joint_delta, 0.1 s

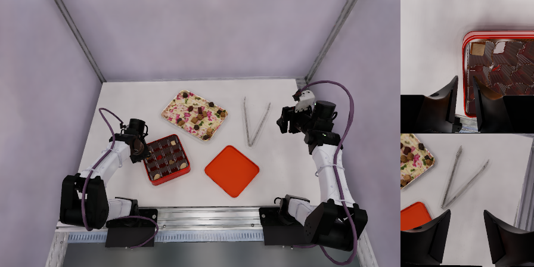R joints -13 63 52 -23 -23 -14, 330 -314 219, 83 23 -51, 26 -97 0, 61. L joints -9 74 44 -40 -11 -30, 242 281 70, 34 13 -93, 38 -92 1, 28. Camera -158 17 966, 50 1 -87, -1 -100 -2

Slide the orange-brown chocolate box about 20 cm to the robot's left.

R500500500500500500499 L499532499509498499499
